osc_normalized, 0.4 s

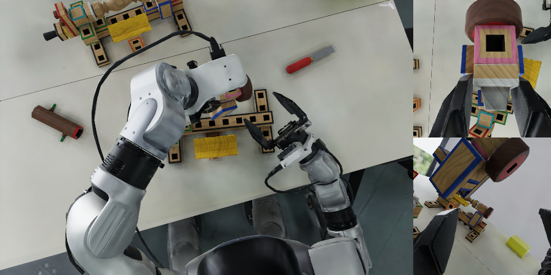R 281 -107 193, 78 56 27, 36 -76 54, 70. L 313 -21 255, 12 -47 -88, -99 -11 -8, 31. Camera 146 32 834, 16 -4 -99, -22 -98 0

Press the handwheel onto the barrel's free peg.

[-0.018, 0.034, -0.026, -0.323, -0.230, -0.063, -0.71, -0.037, 0.030, -0.171, 0.169, 0.093, 0.075, 1.00]
